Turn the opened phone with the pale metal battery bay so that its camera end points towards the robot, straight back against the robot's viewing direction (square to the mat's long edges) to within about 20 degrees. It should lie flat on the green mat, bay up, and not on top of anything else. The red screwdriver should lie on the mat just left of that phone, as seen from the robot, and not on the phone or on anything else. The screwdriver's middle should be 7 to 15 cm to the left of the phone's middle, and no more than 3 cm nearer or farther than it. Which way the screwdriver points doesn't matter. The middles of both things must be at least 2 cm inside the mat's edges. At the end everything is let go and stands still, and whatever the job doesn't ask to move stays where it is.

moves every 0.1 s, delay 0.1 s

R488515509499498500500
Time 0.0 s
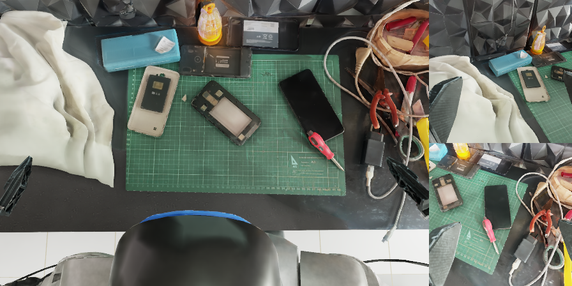C580 R567614268468560573592502539083e577610206 L428614266534522591594496466082e428634208

R477530518497495499500
R467542522494493500500
R467546521492493499500e502511516
R466547521492493499500e501505511
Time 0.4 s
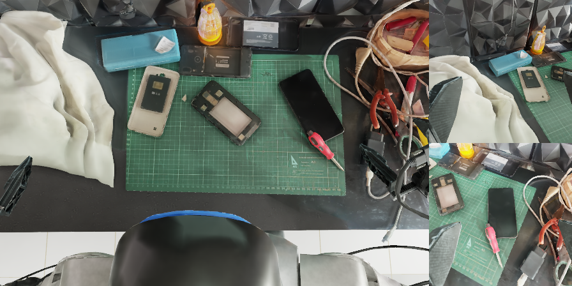C580 R560622275465561571590501543083e578615211 L428614266534522591594496466082e428634208

R464545522494492500500
R461540524496492500500
R460540522495492500500
R458538518493492498500e502502535
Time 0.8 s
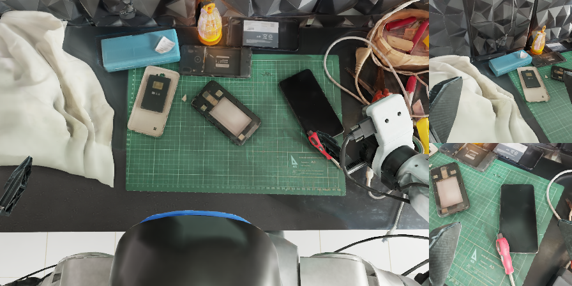C580 R548637284460565564586503550083e578617218 L428614266534522591594496466082e428634208

R457536515492492496500e499501541
R457532511490491493500
R456530507488490491500
R457529502486490489500
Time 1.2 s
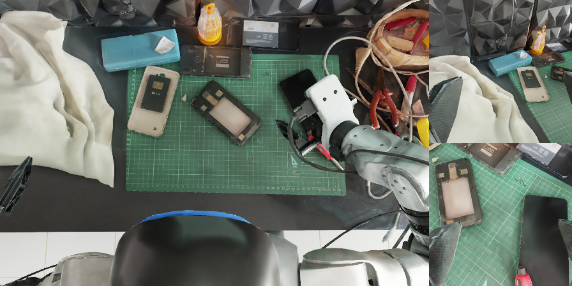C580 R533647292458571556581502559083e577619234 L428614266534522591594496466082e428634208

R457528499485489489500
R457525498486489488500
R458523500487490488500
R459520501488490488500e461489544
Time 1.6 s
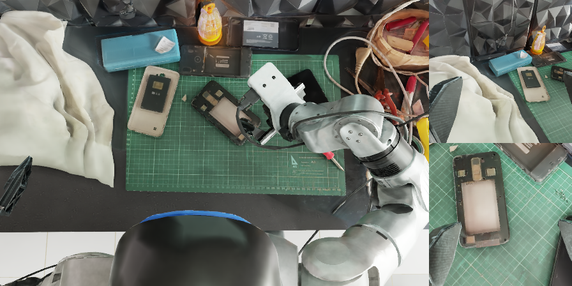C580 R516654294461583540573501569083e567620255 L428614266534522591594496466082e428634208

R460518503489490488500e457485539
R476512502493494492500
R491507500497498496500
hold
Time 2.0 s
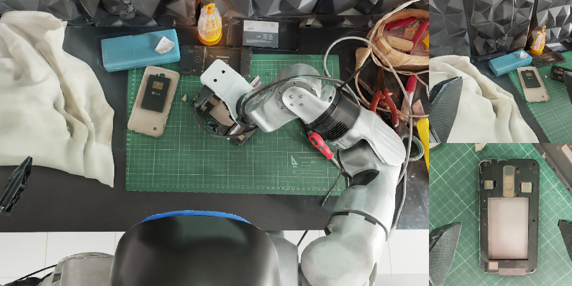C580 R505661294469592525566501576083e555617267 L428614266534522591594496466082e428634208

R497495502
R496494502
R496494502
R496494502
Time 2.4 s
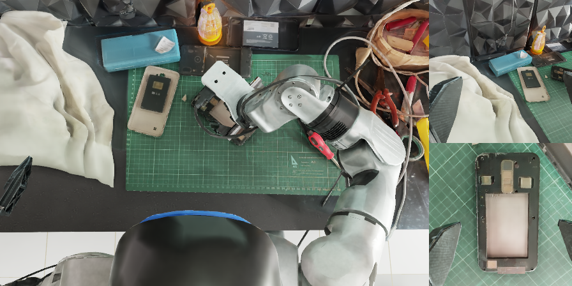C580 R505661294470592525566501575083e555617267 L428614266534522591594496466082e428634208

R497495502
R497496501
R498498501
hold
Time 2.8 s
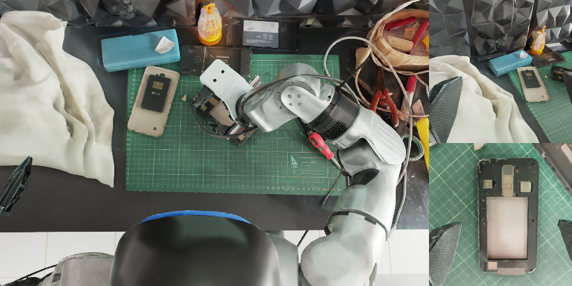C580 R504660295469591526565501576083e554617267 L428614266534522591594496466082e428634208

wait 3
R500513502
R500524503
R502522504
R503518503
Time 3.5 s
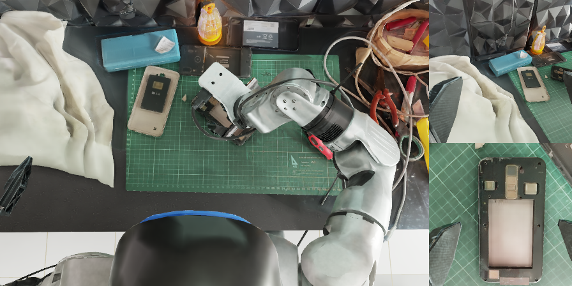C580 R504664295468591526565501576083e554619266 L428614266534522591594496466082e428634208

R502518500
R502517499
R502513500
R501508499499500499473
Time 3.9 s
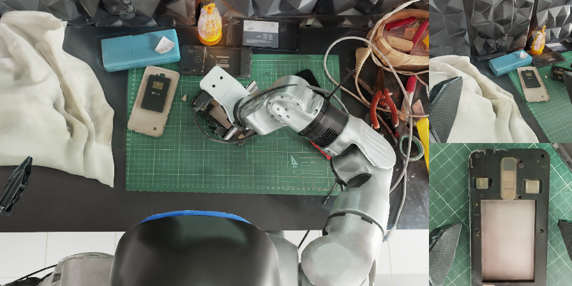C580 R504669296468591527565500576083e553622265 L428614266534522591594496466082e428634208

R501505499499500499473
R501504498499500499483
R502504498499500499483
R502504498499500499483
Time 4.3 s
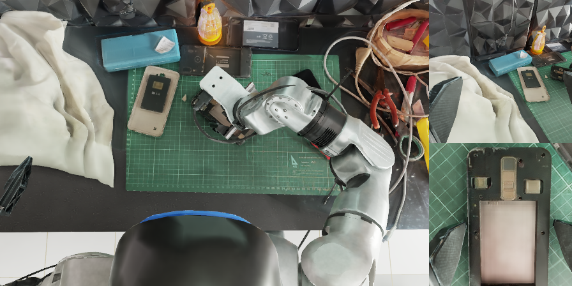C580 R504670296468591527565500576074e553622265 L428614266534522591594496466082e428634208

R502492497
R502480498
R501481497
R499487500
R500495500
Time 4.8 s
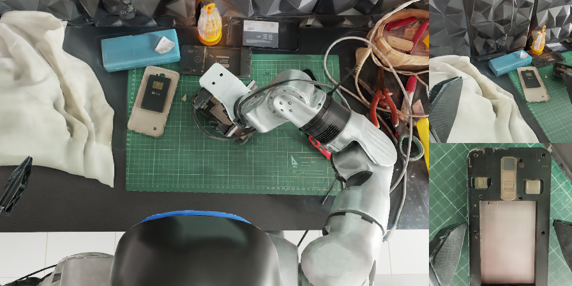C580 R504666295469592526565500576074e553620266 L428614266534522591594496466082e428634208

R500496501
R500497501
R499497501
R499497501
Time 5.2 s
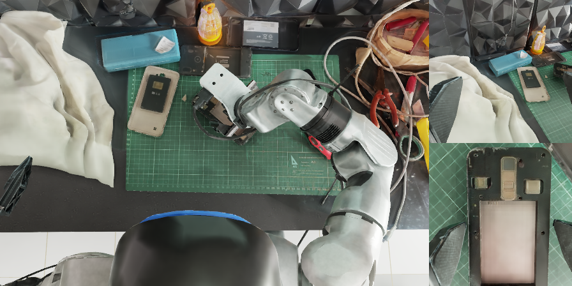C580 R504665295469592526565501576074e553620266 L428614266534522591594496466082e428634208

R500498501
hold
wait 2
R501500496500486500490
R502501492500471500490
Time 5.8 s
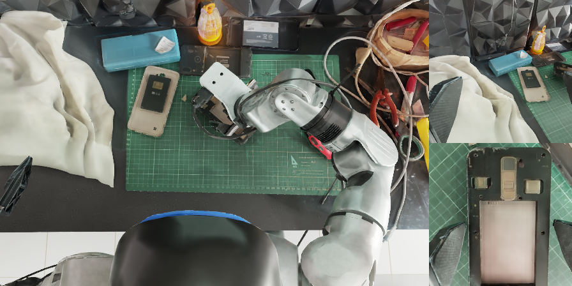C580 R504665295467591525563502577074e554619266 L428614266534522591594496466082e428634208

R505502492502462498490
R504504490501459499490
R502505488500458499490
R503506487500458499490
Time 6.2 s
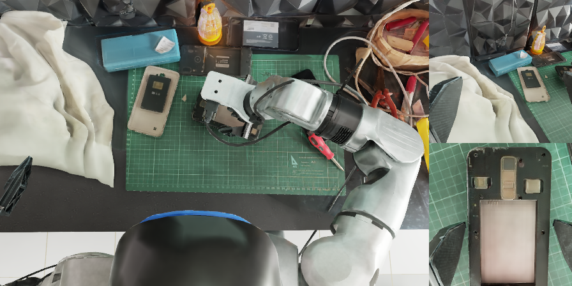C580 R505664292459591510526501597074e558611267 L428614266534522591594496466082e428634208

R504505487500458499490
R506505488501458499490
R507504489501458499490
R507504490501458499490
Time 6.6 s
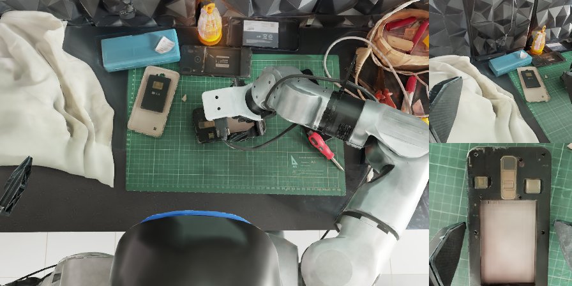C580 R506664288459591488475502597074e558607268 L428614266534522591594496466082e428634208

R507503491501458499490e492509504
R507503491501459499490e489511504
R508502492501459500490
R508501492501459500490
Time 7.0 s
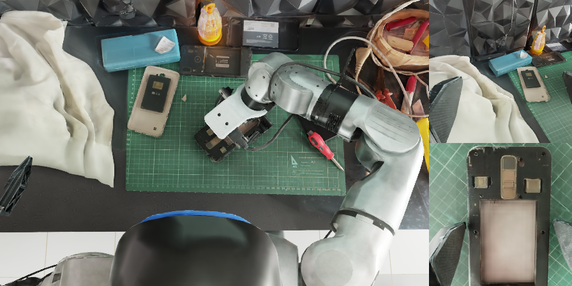C580 R507665283472590468427502568074e554609269 L428614266534522591594496466082e428634208

R508501492501459500490
R509502492501459499490
R509502492501459499490
R509502492500460499490
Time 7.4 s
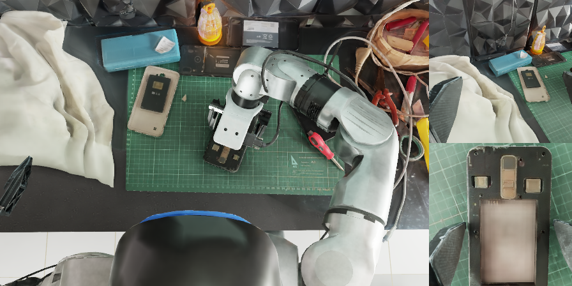C580 R508665280488590459404500529074e548611272 L428614266534522591594496466082e428634208

R508507496500474498490e481498505
R507513499500489498490e488498503
R506514500
R503512499
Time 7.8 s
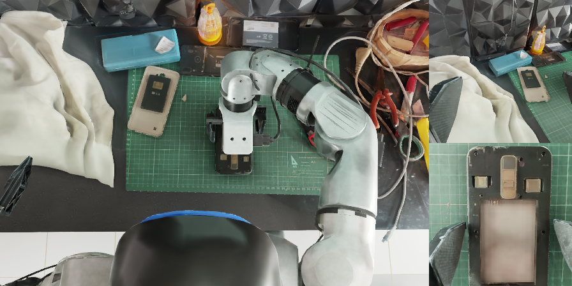C580 R510667279501591458400501499074e541611273 L428614266534522591594496466082e428634208

R502509500
R503507500
R503505500500500499514e497494502
R503503499500500499509e498493502
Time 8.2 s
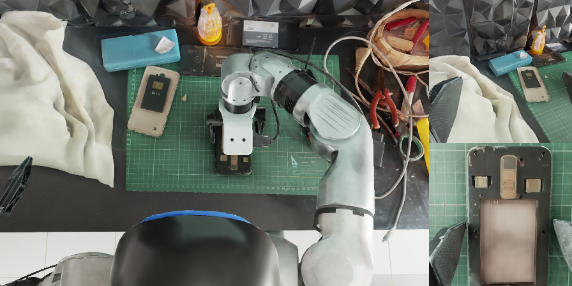C580 R510669279501591458400501499075e540612273 L428614266534522591594496466082e428634208

R503502499499501499507
R503503498
R503502500
R502502500
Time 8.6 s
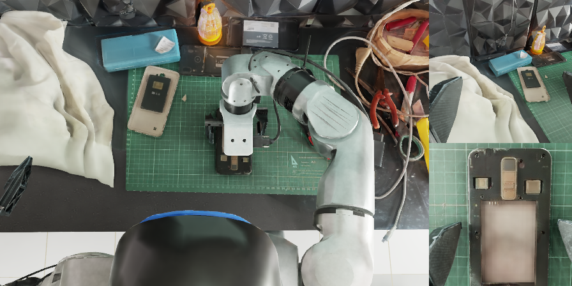C580 R510670279501591458400501499082e540611274 L428614266534522591594496466082e428634208

R502501500
hold
hold
hold
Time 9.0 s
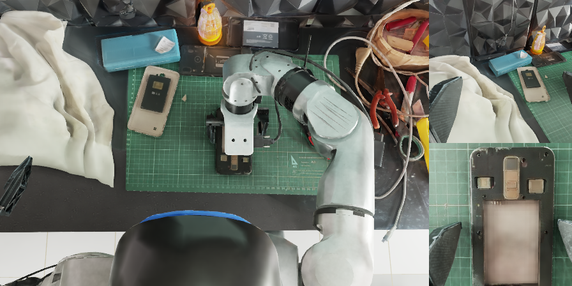C580 R510670279501590457400501500082e540610274 L428614266534522591594496466082e428634208

R497489500
R494478500
R504472499501510499500
R515472497500520499500
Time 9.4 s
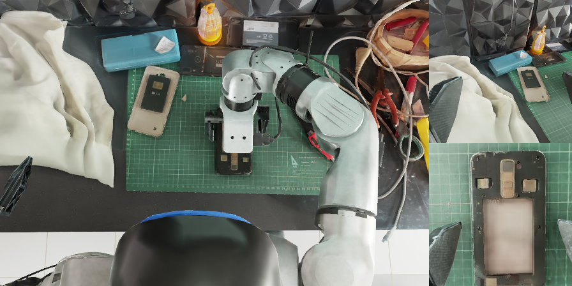C580 R510665279500591458400501503082e542607274 L428614266534522591594496466082e428634208

R522483496500532499496
R520493493500537499500e540477482
R521499494500540498492e538481478
R522501495500541498494
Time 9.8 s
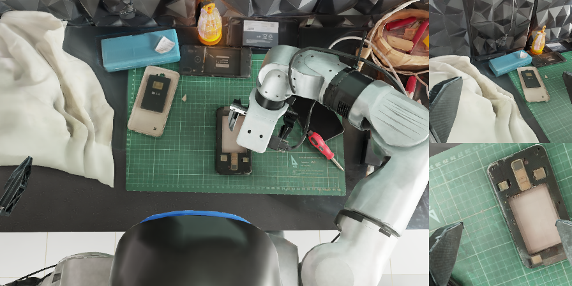C580 R519660279486591462410503543077e557599269 L428614266534522591594496466082e428634208

R522501495500542499492
R523501496500542498494
R524502495500542498492
R524502496500541498494
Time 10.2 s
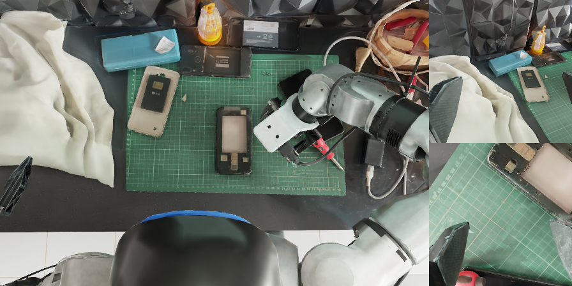C580 R530659278469592478450504587066e569593257 L428614266534522591594496466082e428634208

R525502496500542498492
R525502496500542498494e516497469
R526502496500542497492e513498469
R525499499501541497495
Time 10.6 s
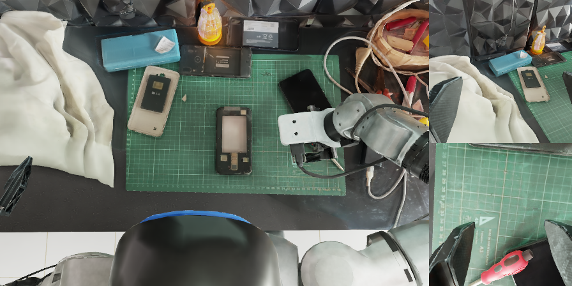C580 R539660276464593494496505600057e575590247 L428614266534522591594496466082e428634208

R524497502502541498492
R526499499501542498494
R527501497500542498492
R527501497500542498495
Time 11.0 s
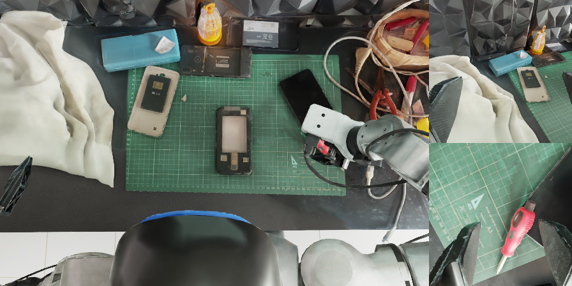C580 R548660276469594514547502588047e577588238 L428614266534522591594496466082e428634208

R517502497499527499500
R507502496499512500500
R502502497
R502502498
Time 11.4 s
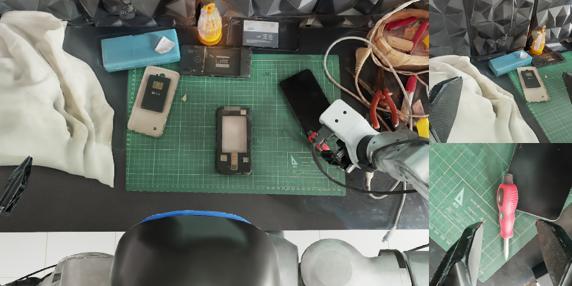C580 R554660276476594523571501570044e577586234 L428614266534522591594496466082e428634208

R501501499
R501501499
hold
hold
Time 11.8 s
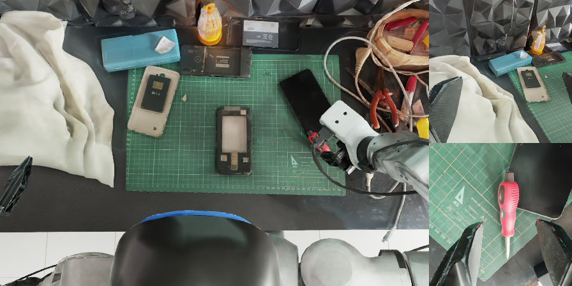C580 R554660275476594522571502570044e577586234 L428614266534522591594496466082e428634208

hold
hold
R500508501
R500516501
R499519501
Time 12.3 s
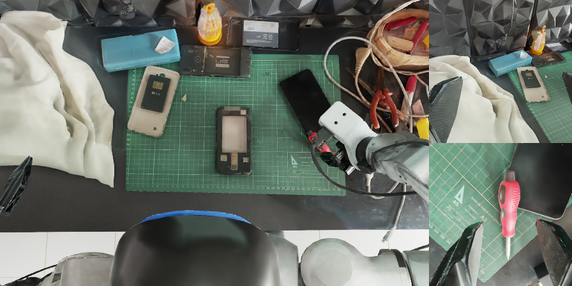C580 R553661275476594522571502571044e578587234 L428614266534522591594496466082e428634208

R502518502
R501513501
R501509501
R501504501500501499460
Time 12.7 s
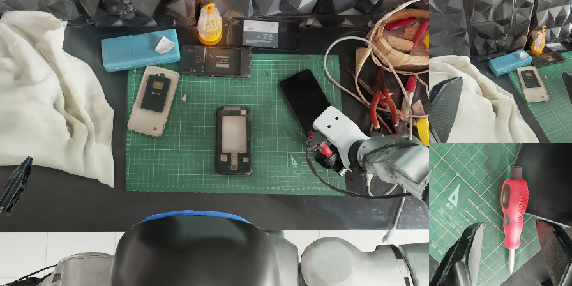C580 R553667275475594522571502571044e578589237 L428614266534522591594496466082e428634208

R501502500500501500460
R501501499500501500472
R500501500500500500485
R500501500500500500485
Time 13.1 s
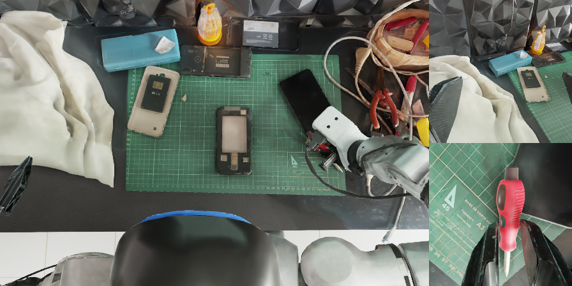C580 R553668275476594522571501571016e578590238 L428614266534522591594496466082e428634208

R500501499499500500485
R500488499
R500476500
R499479500
R496491498
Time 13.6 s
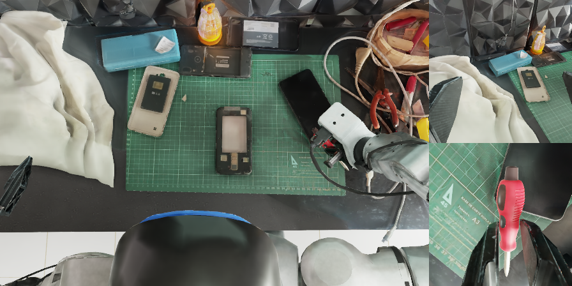C580 R554662276478595523572500570016e578588236 L428614266534522591594496466082e428634208

R498498498
R498498500
R499498501
R499498501
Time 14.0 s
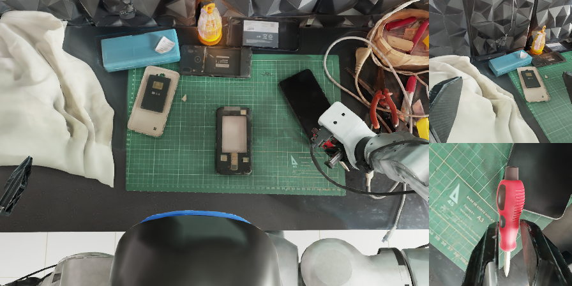C580 R554662276477595522571501570016e578587235 L428614266534522591594496466082e428634208

hold
hold
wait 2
R480500501501486498490
R460499502501471497490
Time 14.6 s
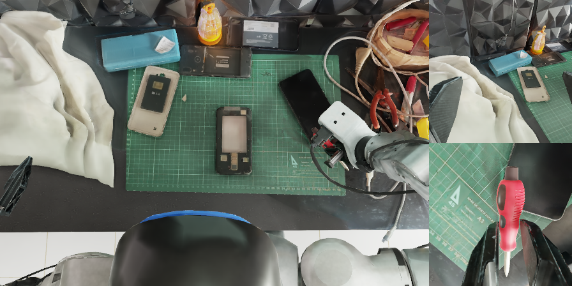C580 R553662276476595522570501571016e577588236 L428614266534522591594496466082e428634208

R449499503501460495490
R450499503501459494490
R451499503502460494490
R451499503502460494490
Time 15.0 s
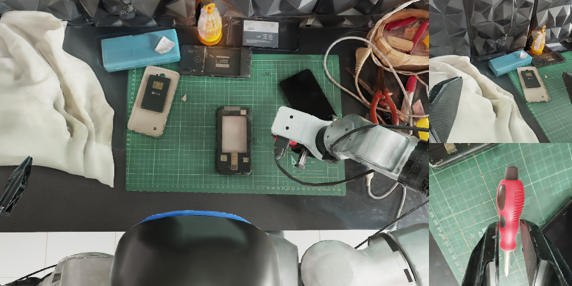C580 R535661277472596510531499595016e574591249 L428614266534522591594496466082e428634208

R451499504502460494490e469514543
R452499506503460494490e463513541
R452497510504461495490
R451496511504461495490
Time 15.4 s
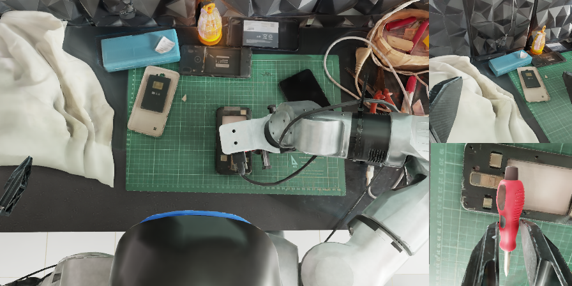C580 R513661276477597494472499596016e560596266 L428614266534522591594496466082e428634208

R451498509503460495490
R452499509503460495490
R451499510503460495490
R450499510503460496490
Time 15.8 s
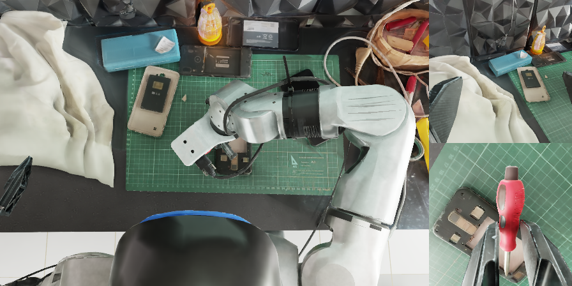C580 R494661277487598485429501570016e542597274 L428614266534522591594496466082e428634208

R466508510503472497490e462515502
R483516511503485499490e479519500
R494517509503495500490
R496513506503497500490
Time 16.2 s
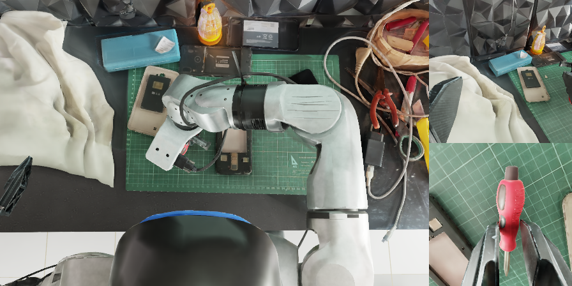C580 R486665279493598483414503551016e530601275 L428614266534522591594496466082e428634208

R498510504
R498507503
R498504502
R498503502
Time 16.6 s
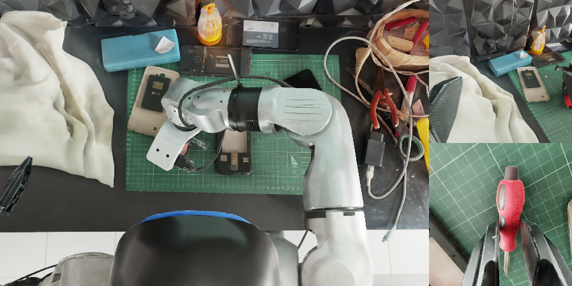C580 R486669280494599484413503550016e529604275 L428614266534522591594496466082e428634208

R498501502
R498500502
R498500501
R498500501
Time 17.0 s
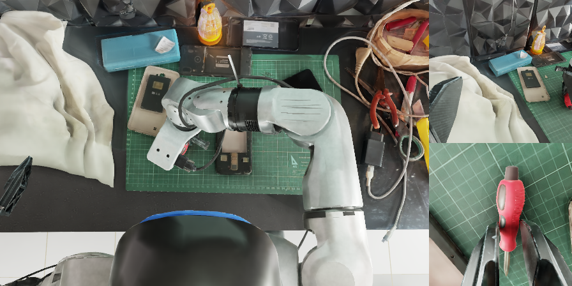C580 R486669280494599484413503550016e529604275 L428614266534522591594496466082e428634208

R498500501
hold
hold
hold
hold
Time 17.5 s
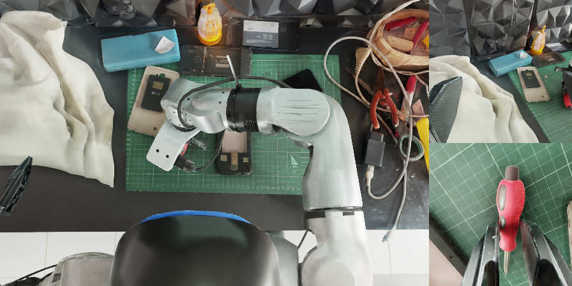C580 R485669280494599485413503549016e529604275 L428614266534522591594496466082e428634208

R500500501500500500519
R500500501500500500519
R500500500500500500515
hold
hold
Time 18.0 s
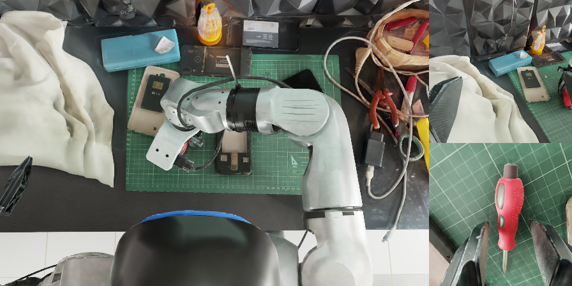C580 R485669280494599486413502549034e528604275 L428614266534522591594496466082e428634208

hold
hold
R500486500500500500511
R500472500500500500511
R512454499499500501506
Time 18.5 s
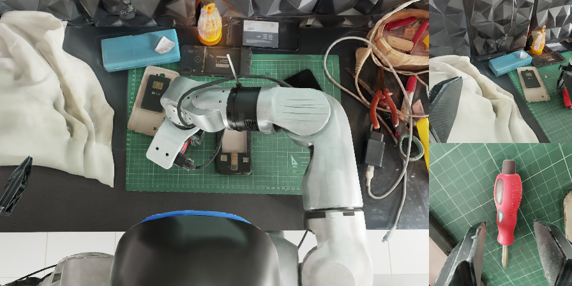C580 R485667281494599487413502550042e530602275 L428614266534522591594496466082e428634208

R524447497
R519464494
R505485491
R498497494
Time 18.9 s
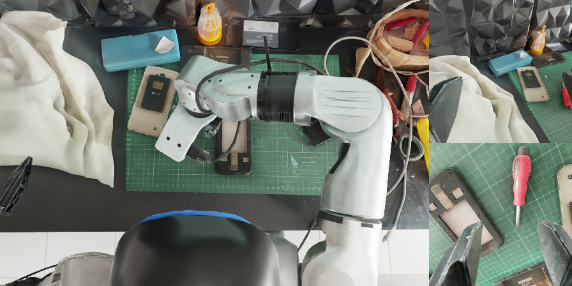C580 R492653281494599486413502550045e537593275 L428614266534522591594496466082e428634208

R498498499
R498498499
R499498499
R499498500
hold
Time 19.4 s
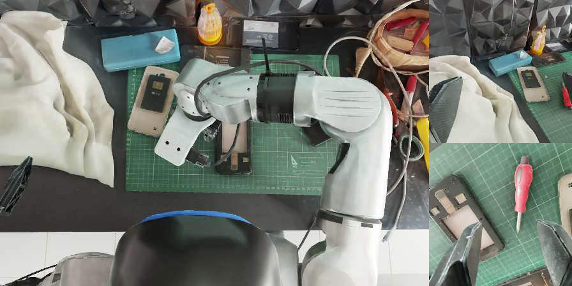C580 R491652280494599485413502549045e537593275 L428614266534522591594496466082e428634208

hold
hold
hold
hold
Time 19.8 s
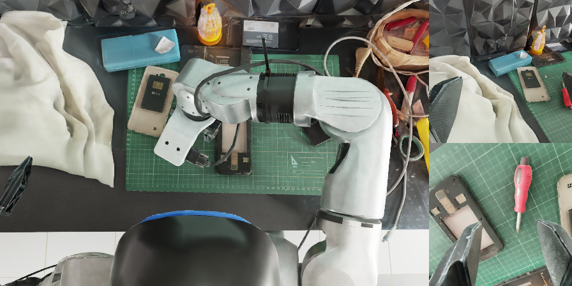C580 R491652280494599485413502549045e537593275 L428614266534522591594496466082e428634208

hold
hold
hold
hold
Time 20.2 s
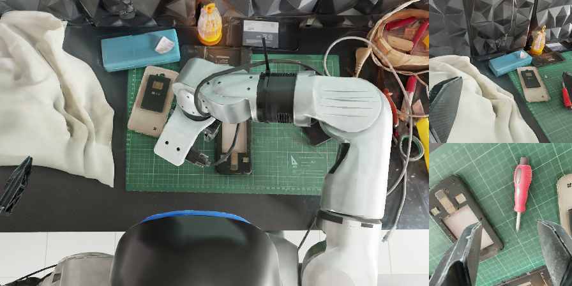C580 R491652280494599485413502549045e537593275 L428614266534522591594496466082e428634208

hold
hold
hold
hold
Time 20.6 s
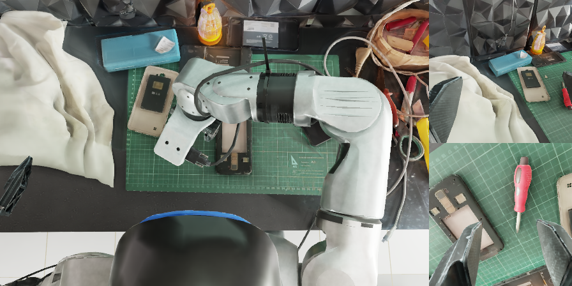C580 R491652280494599485413502549045e537593275 L428614266534522591594496466082e428634208

done
